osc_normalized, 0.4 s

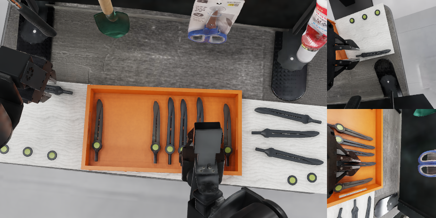R 443 -86 32, 71 3 -71, 5 -100 0, 13. L 508 239 82, 11 -4 -99, 96 -25 11, 25. Camera 298 -21 950, 21 2 -98, 9 -100 0

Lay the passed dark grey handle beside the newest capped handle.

[0.001, 0.003, -0.017, 0.001, -0.001, 0.001, 1.00, 0.068, 0.297, -0.067, 0.018, 0.041, 0.179, 0.54]
